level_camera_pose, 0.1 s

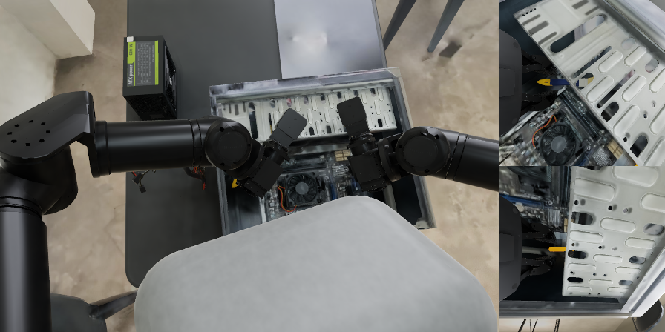R 297 832 215, 36 89 26, 88 -42 22, 31. L 1 842 203, -8 96 26, 80 21 -56, 37. Camera 887, 0 97 24, 100 0 0
R574708304536589526588458522031 L500711301492596526580521444037

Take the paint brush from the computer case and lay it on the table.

L500713301492596525580521444036
